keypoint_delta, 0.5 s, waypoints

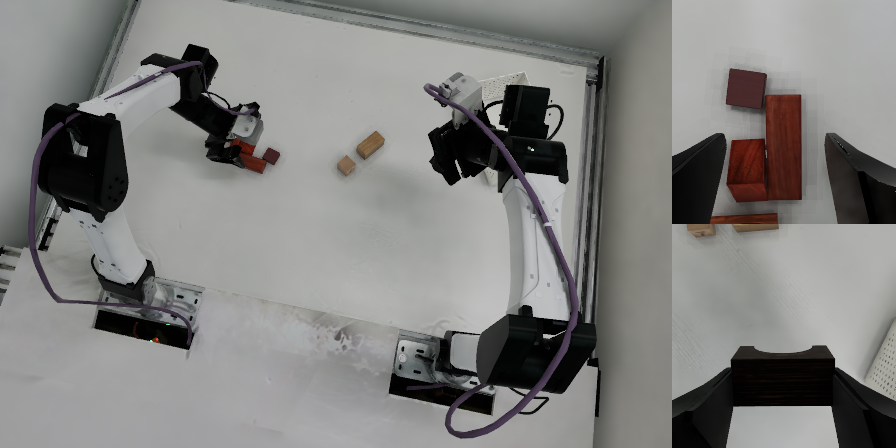R 208 788 347, -39 76 51, 80 0 61, 59. L -182 929 418, 67 70 -24, -33 -1 -94, 62. Camera 998, 0 96 27, 100 0 0

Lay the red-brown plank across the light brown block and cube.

R502503492514502506489504486 L499500499499500496502500505
